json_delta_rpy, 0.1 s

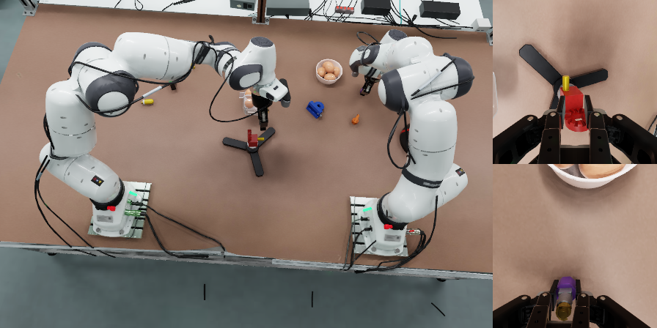R 583 -496 14, 0 1 -100, 94 -34 0, 27. L 286 -28 176, -30 -7 -95, -94 -12 31, 27. Camera -302 10 1276, 36 1 -93, 6 -100 1

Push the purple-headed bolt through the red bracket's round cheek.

{"right": {"position": {"x": 0.0, "y": -0.1, "z": 2.2}, "grip": 0.00}, "left": {"grip": 0.34}}
